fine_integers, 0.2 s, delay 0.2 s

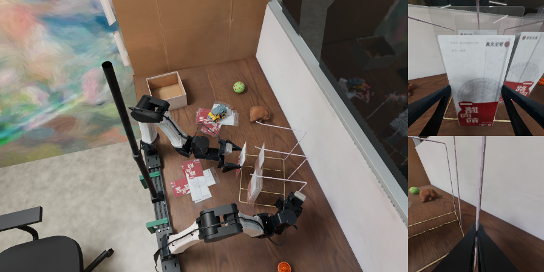R 568 -175 149, 78 61 -16, 62 -79 -1, 3. L 379 25 190, 93 -35 -9, -35 -94 0, 82. Camera 101 -458 1240, 13 51 -85, 97 -24 0
56840,-17506,14853,-20005,-6742,-16926,297,37882,2531,19027,21202,-3842,19469,8236

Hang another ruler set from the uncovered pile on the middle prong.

56837,-17503,14879,-19997,-6748,-16930,0,38577,2246,21549,20519,-3934,19952,7146
